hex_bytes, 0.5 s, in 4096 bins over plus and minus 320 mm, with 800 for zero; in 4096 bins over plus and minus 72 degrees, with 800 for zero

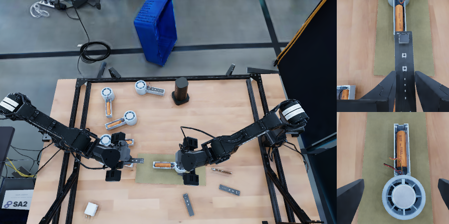R 46 937 197, -57 82 2, 3 0 100, 79. L -167 909 207, 58 82 0, -3 2 -100, 19. Camera 1035, 0 91 42, 100 0 0

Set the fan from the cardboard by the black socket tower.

78281B8938078018030008A97FE93180B7EE7EFECB
